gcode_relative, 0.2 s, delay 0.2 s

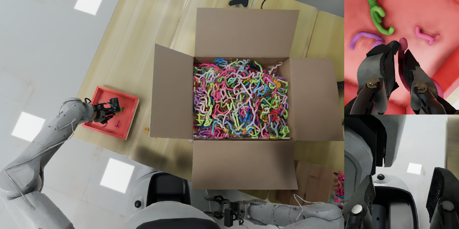R 38 -165 91, 7 99 -9, 100 -7 0, 61. L 467 319 70, 10 -33 -94, -96 -27 -1, 4. Camera 295 6 1123, 17 -1 -99, 1 -100 1

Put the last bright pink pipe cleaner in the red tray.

T1 G91 G1 X0.0 Y0.0 Z0.0 A0.0 B0.0 C0.0 S62.2
T2 G91 G1 X0.3 Y0.4 Z-11.7 A0.0 B0.0 C0.0 S0.0
